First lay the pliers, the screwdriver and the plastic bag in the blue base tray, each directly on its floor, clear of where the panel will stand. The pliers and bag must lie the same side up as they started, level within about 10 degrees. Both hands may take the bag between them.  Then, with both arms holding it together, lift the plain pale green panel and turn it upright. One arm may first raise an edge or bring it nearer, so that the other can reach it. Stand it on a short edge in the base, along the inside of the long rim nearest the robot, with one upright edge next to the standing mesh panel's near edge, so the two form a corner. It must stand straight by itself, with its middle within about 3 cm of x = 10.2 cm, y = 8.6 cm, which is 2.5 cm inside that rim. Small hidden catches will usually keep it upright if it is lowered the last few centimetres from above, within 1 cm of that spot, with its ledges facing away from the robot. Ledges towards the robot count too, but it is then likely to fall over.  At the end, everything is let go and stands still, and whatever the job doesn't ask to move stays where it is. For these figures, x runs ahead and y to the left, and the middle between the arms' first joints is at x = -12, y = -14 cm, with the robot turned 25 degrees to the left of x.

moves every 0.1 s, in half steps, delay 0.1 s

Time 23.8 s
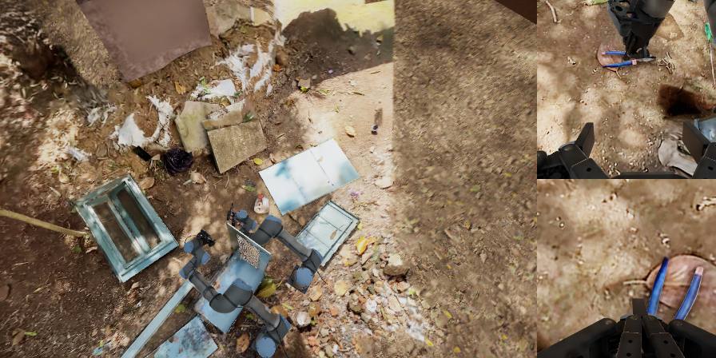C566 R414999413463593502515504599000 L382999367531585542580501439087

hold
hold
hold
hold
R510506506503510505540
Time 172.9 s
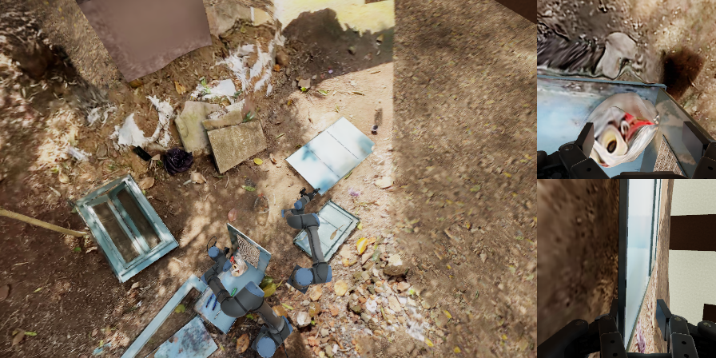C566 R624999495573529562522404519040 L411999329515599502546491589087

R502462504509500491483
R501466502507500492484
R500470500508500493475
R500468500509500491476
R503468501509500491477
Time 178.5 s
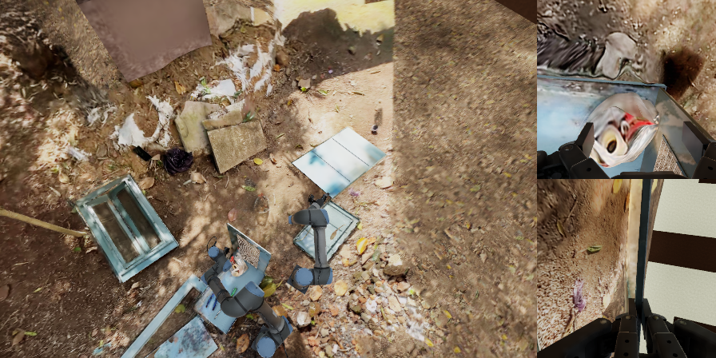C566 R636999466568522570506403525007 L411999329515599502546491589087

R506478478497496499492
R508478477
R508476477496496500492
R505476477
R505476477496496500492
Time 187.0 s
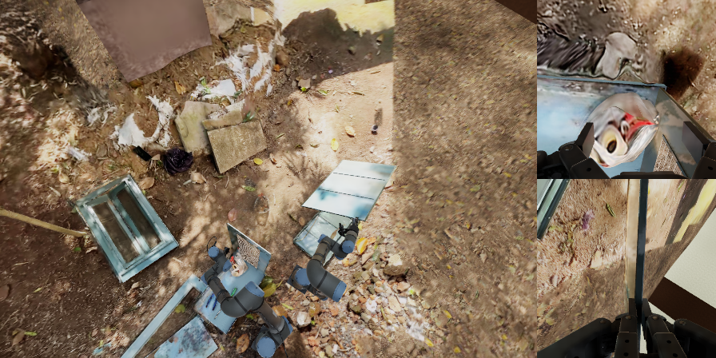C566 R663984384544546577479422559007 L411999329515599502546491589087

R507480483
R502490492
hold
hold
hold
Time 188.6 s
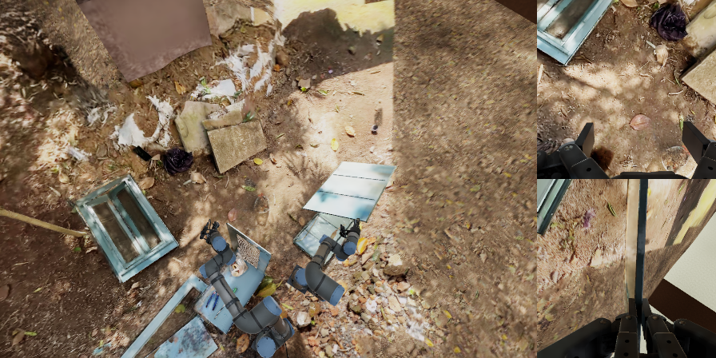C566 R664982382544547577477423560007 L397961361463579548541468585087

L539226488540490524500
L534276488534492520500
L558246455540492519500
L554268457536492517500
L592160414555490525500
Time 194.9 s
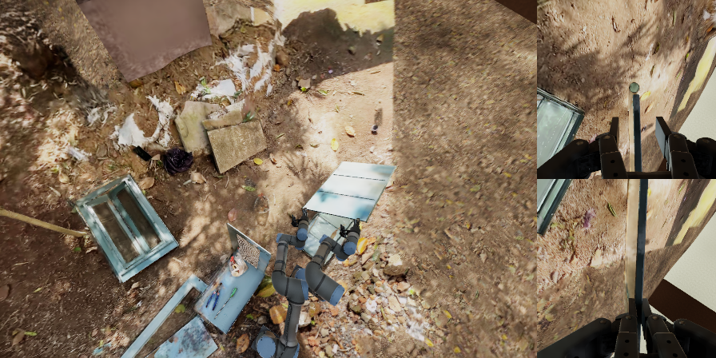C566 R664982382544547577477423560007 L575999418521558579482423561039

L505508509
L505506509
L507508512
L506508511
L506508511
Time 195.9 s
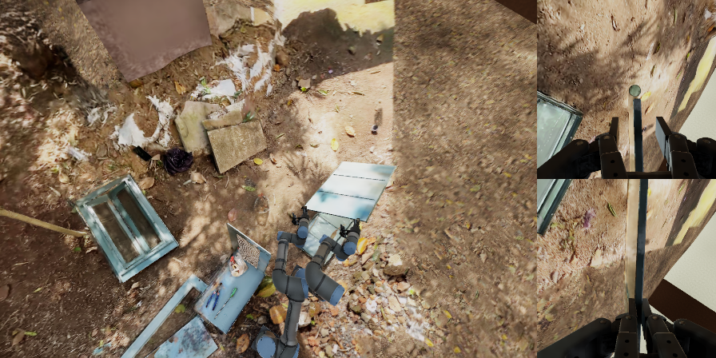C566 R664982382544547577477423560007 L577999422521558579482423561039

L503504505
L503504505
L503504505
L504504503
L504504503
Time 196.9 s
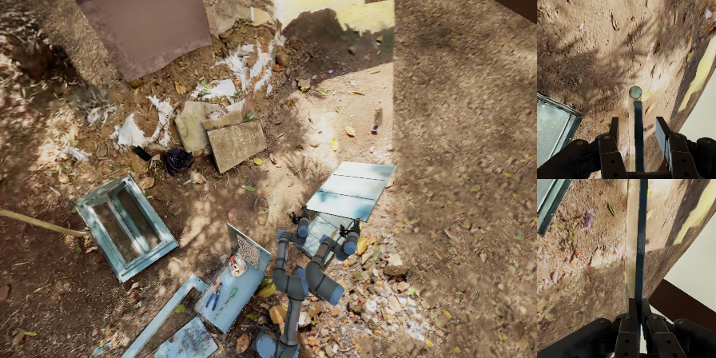C566 R664982382544547577477423560007 L578999423521558579482423561039

L502504504
L504502503
hold
L504500503
L501502502500500500460
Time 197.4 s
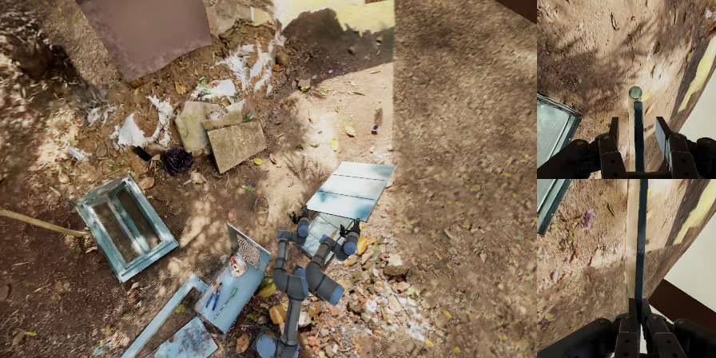C566 R664982382544547577477423560007 L578999424521558579482423561039

L501502502500500500460
L502500499500500500461
L502500499500500500476
L502500499500500500490
L502500499500500500492
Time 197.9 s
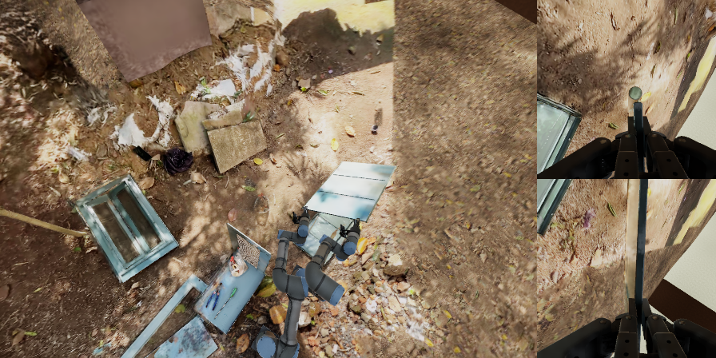C566 R664982382544547577477423560007 L578999424521558579482423561007

L500500500500500500492
L500500500500500500492
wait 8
R497490506496498497492 L501504497498498496492
R492482514495496496492 L500506496496496493492
R488474520493494492492 L501510493495494491492
R488474520495496491492 L501508493495494491492
R488472520495496491492 L499504494495494491492
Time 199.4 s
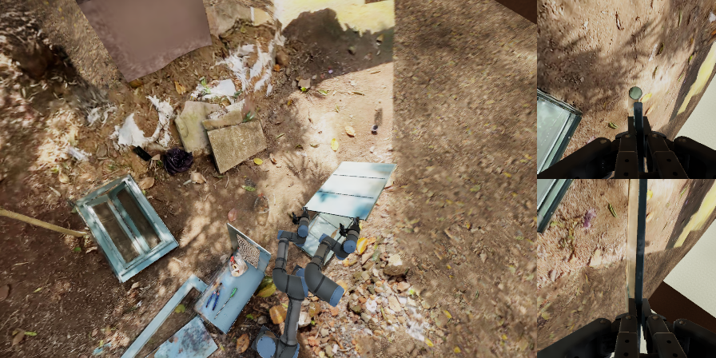C566 R662979385543548576473426562007 L578999423521559578477425562007

R488472520497496490492 L499504494495494491492
R488472520495494491492 L500502496495496491492
R492480514496496493492 L500502496496496493492
R492480514496496493492 L502500495496496493492
R491480516496496493492 L502502495496494493492
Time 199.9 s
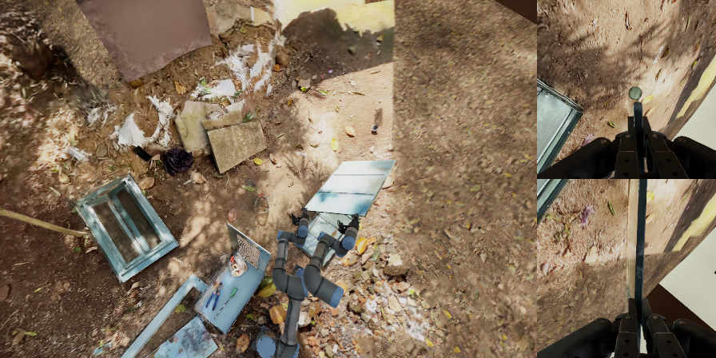C566 R660974389544548576467430563007 L578999422522560577470429564007

R488474520495494491492 L503504494495494491492
R488474520495494491492 L503504494495494491492
R488474520495494491492 L504506491493494490492
R489474522495496491492 L504504491494494489492
R488474520495496491492 L504504491495496491492
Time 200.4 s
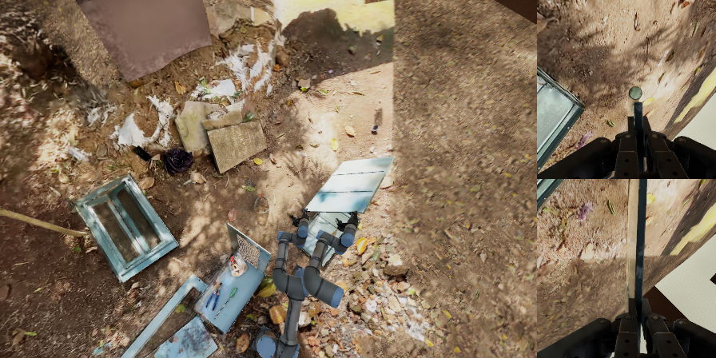C566 R657969394543548576459435564007 L579999421522562575462435566007

R488476520495496491492 L504504491495494491492
R489476522495494491492 L507502492493494492492
R490476524495494491492 L509502491493492490492
R489476522495494491492 L509504491495494491492
R487476523495494491492 L508504489495494491492
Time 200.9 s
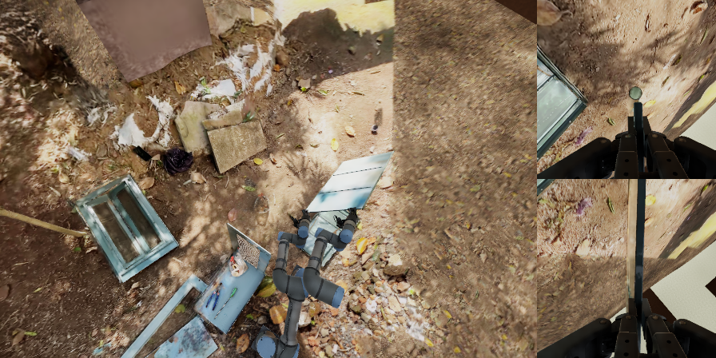C566 R655965398543548576453440565007 L580999419523564573455440566007

R487476523495494491492 L507502492495494491492
R490480519495494491492 L505502493495494491492
R492482518495494491492 L507502492495494491492
R491480521493494492492 L509500491495494491492
R490476524493494492492 L510500490493492492492
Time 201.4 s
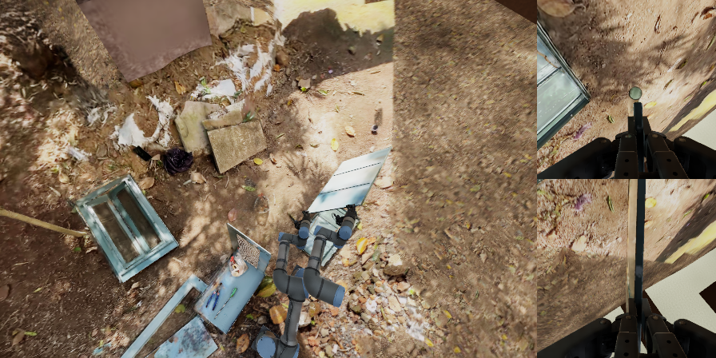C566 R652961403543549576446446565007 L582999417524565572448446566007

R488478525493494492492 L512502489493492492492
R490480524495494491492 L512502489493492492492
R488478525495494491492 L512502489495492491492
R493482520496496493492 L510500493496494493492
R493484520494496494492 L510500493494494494492
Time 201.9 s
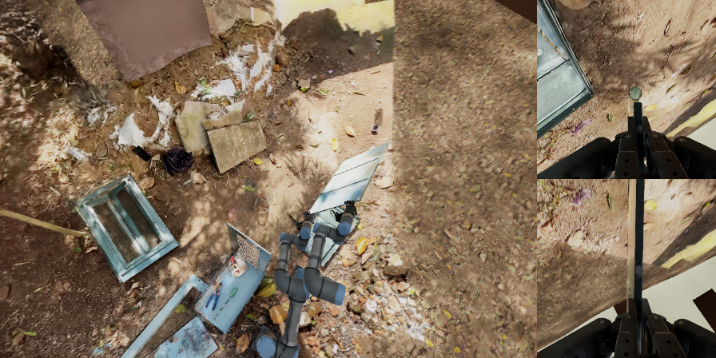C566 R649956409542550576439453564007 L586999414525566571440453565007

R493482520496494493492 L511498492493494492492
R491480525493494492492 L513496491493492492492
R491480525495494491492 L513496491493492492492
R491478525493494492492 L515496490493492492492
R490480524493494492492 L515498490493492492492
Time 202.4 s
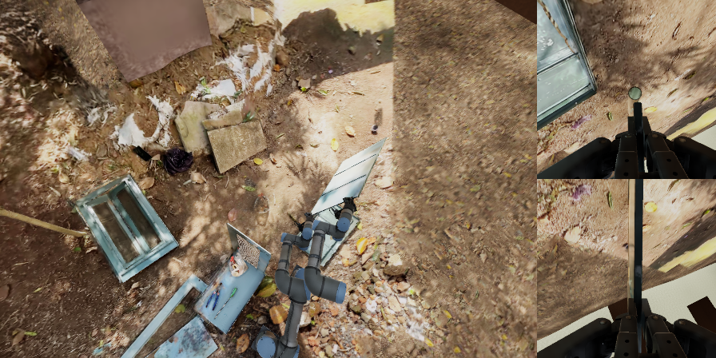C566 R648952413542550576434459563007 L589999412525568569435459564007

R493484520494494494492 L510498493496494493492
R493484520496494493492 L512496493494494494492
R494482522496494493492 L514492492494494494492
R493478524493494492492 L516490491493492492492
R493478524493494492492 L516488491493492492492
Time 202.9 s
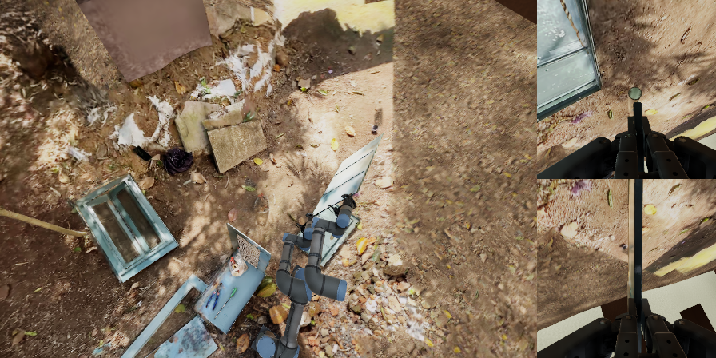C566 R646949418541551576429465561007 L592999411526569567430466562007

R493478524493494492492 L517490493493492492492
R493478524493494492492 L517490493493492492492
R492478523493494492492 L517490493494492494492
R496484514497496495492 L509492495495496496492
R498492505 L502496499
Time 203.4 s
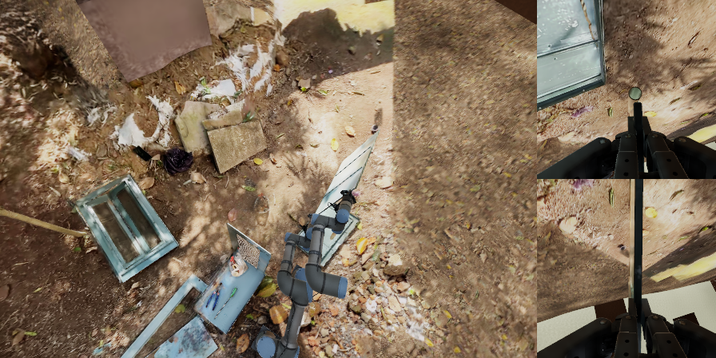C566 R644945424540553575424473559007 L597999409526571566424473559007

R499494503502500499514
R496494505502500499510
R505492513505502497510
R513496520508504493500
R521496525511504492500
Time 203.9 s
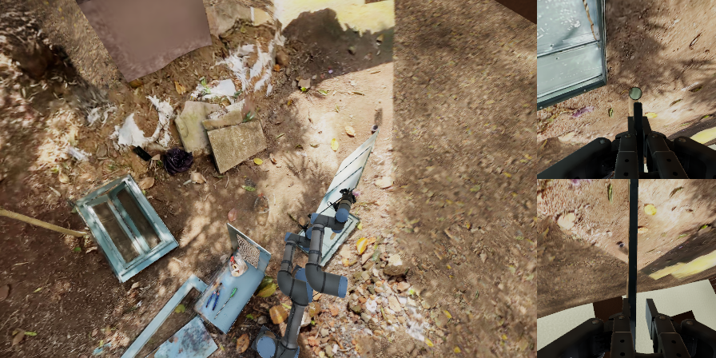C566 R644943425541550576424473559018 L597999409526571565424474560007

R521498525512504489500
R514502517508504493500
R509504509504502495500
R504506500500500500482
R505508497500500500482
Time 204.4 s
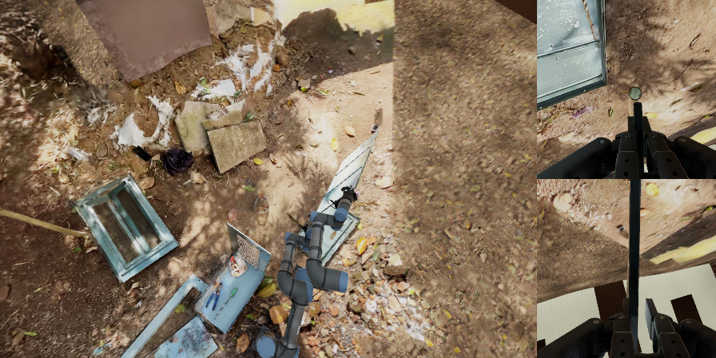C566 R647941429546542578424473559017 L597999409526571565424473560007

R505510497498500501483
R504508498498500501492
R498500508495496498492 L510492497499496498492
R494494519493494495492 L521488493497494495492
R492488527492492493492 L528486489493490492492
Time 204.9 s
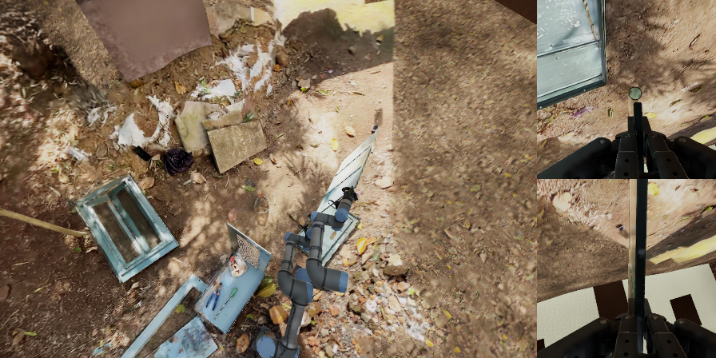C566 R648941430545542578423475558008 L598999408525572565423475558007

R490488528493492492492 L529486491493492492492
R490488528492490493492 L529486491493492492492
R490488528492490493492 L527484492495492491492
R491488525492490493492 L529484491495492491492
R493484520494494494492 L525480491496492493492
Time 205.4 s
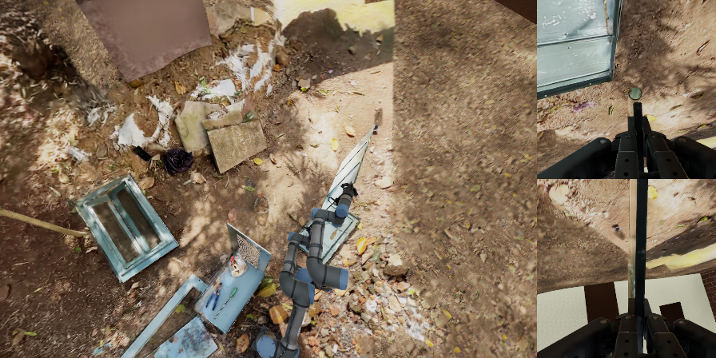C566 R646936436542544579418482554008 L604999406526573563418483554007

R492482515494494494492 L520474491495494496492
R492476514495494496492 L518468490497494495492
R492474511495494496492 L518466490497494495492
R492472511495494496492 L519464492499494494492
R492472511495494496492 L519466492497494495492
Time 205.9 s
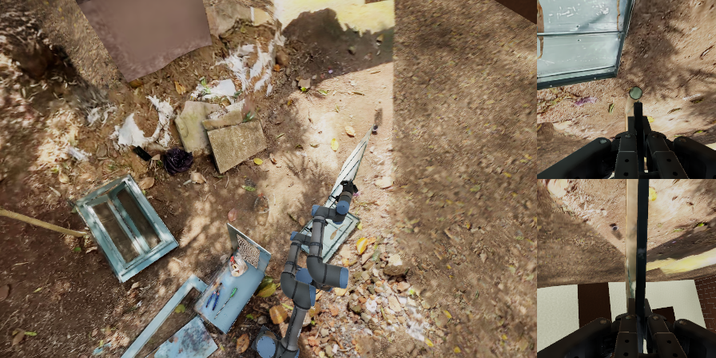C566 R644931439541545580415487551008 L608999404526575562415488550007

R492470511495494496492 L519464492497494495492
R490470510496494497492 L517466493497494495492
R491472505496496497492 L510466490
R490472499 L505464488
R490472494497496499492 L500464487500498500492
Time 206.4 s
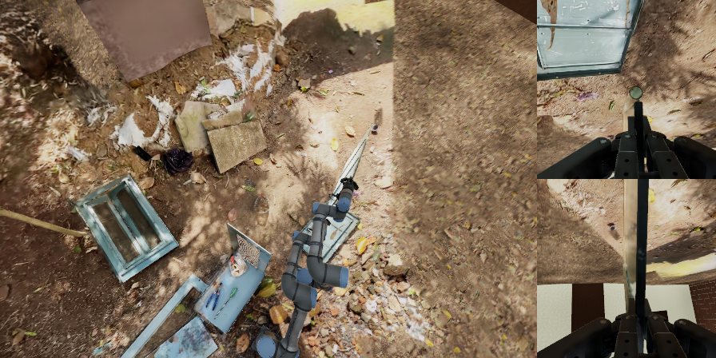C566 R643925441539546580413491548008 L610999401526575561413491548007

R491468491 L502462487499496498492
R492468493 L502462487
R493470492497498499492 L501462486
R493470490 L501462486499498498492
R491470491497496499492 L501464486
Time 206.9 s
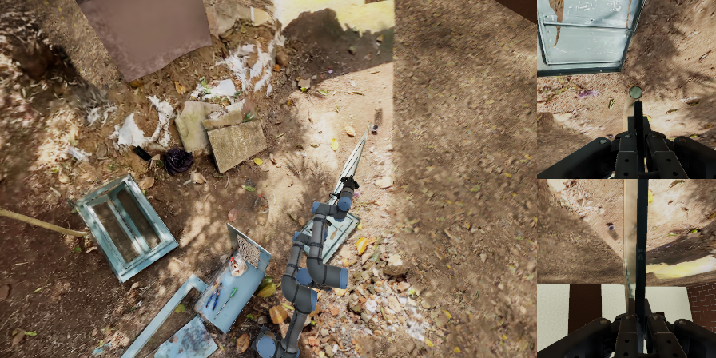C566 R641919440538547580412492546008 L610999398525576560412492546007

R489472488 L497466486
R488474486 L493468483
R488476482 L489470481500498500492
R486474483498498501492 L489468481
R488474482 L489468481
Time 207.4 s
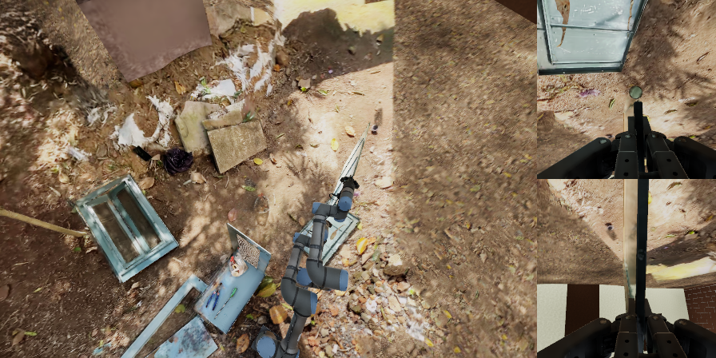C566 R639914437537548580411493545008 L608999394524577559411493545007

R488476482 L489470481
R488476482 L490470482500498500492
R486476483498498501492 L489470483
R492482489 L493476490
R491488487 L492482486
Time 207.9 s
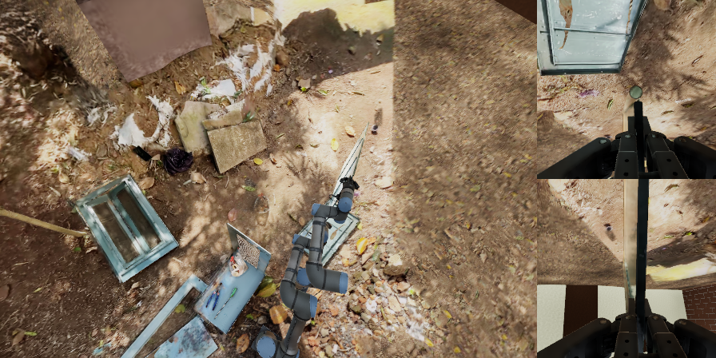C566 R636909434535549580411493544008 L606999390523577559411493544007

R489488483 L490482485
R486484478498500501492 L483478477500498500492
R486484478 L484478479
R486486478 L483478477
R485484476499498503492 L484478479500500500492
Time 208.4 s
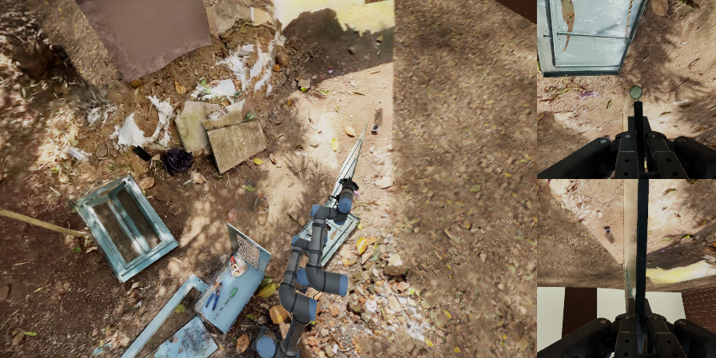C566 R634907431535550579410493544008 L603999385522578559410493544007

R485486476 L483480477
R484486479 L484480479499500503492
R490488485 L491484487
R491492487 L492488489
R490494485498500501492 L491490487
